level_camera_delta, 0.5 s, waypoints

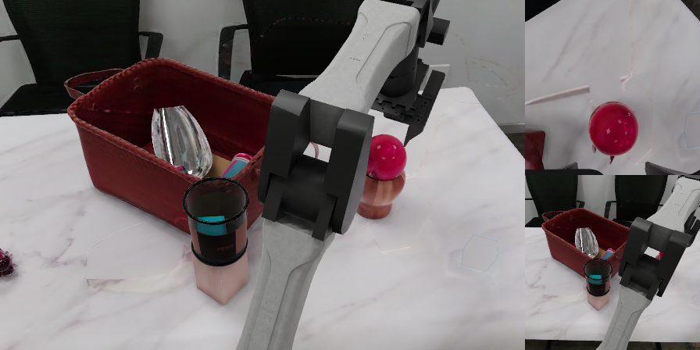R 193 479 621, 21 88 42, 88 2 -47, 74. Camera 675, 0 68 74, 100 0 0

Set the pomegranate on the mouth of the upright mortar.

R482492466497500502501
